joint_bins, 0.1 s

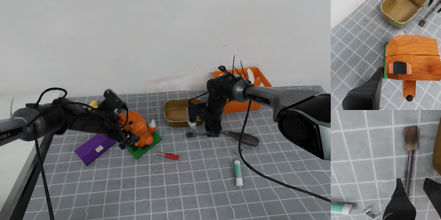R joints 28 134 -100 -1 59 -65, 414 -106 33, -1 0 -100, 100 -1 -1, 37. L joints -2 95 -49 -52 32 82, 355 179 134, 37 -44 -82, -75 -66 1, 99. Camera 11 42 616, 66 2 -75, -1 -100 -3

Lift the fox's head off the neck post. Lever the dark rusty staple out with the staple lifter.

128 128 129 128 127 128 89 127 129 128 127 127 129 255
